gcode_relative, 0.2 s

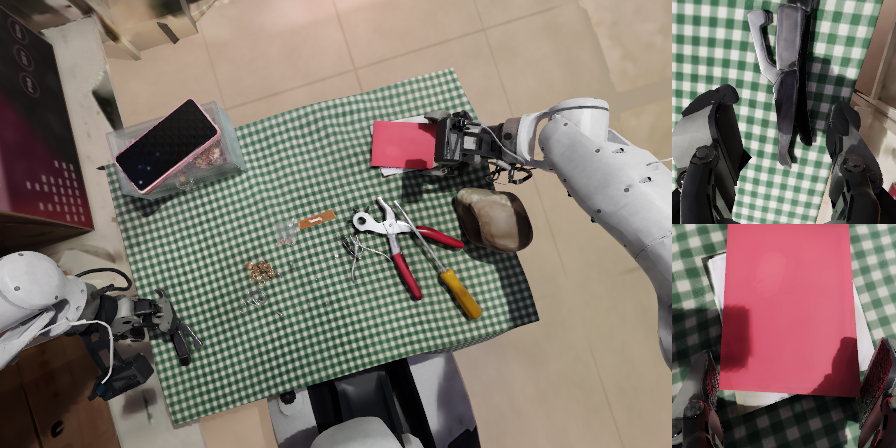R 493 -281 16, 34 71 -62, 93 -36 10, 98. L 316 292 59, -45 -15 -88, -17 98 -8, 55. Camera 374 -71 683, 3 0 -100, -29 -96 -1

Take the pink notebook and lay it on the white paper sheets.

T1 G91 G1 X0.0 Y0.0 Z0.0 A0.0 B0.0 C0.0 S111.1
T2 G91 G1 X0.0 Y0.0 Z0.0 A0.0 B0.0 C0.0 S54.7
